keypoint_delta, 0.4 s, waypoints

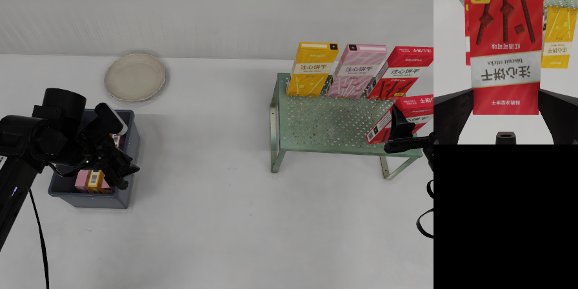R 360 466 329, -6 16 98, -100 6 -7, 74. L -184 588 277, 47 85 23, -62 14 77, 27. Camera 784, -1 88 48, 100 1 0

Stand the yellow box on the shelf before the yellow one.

R526500567523524484537515507 L457501524418526477453528507
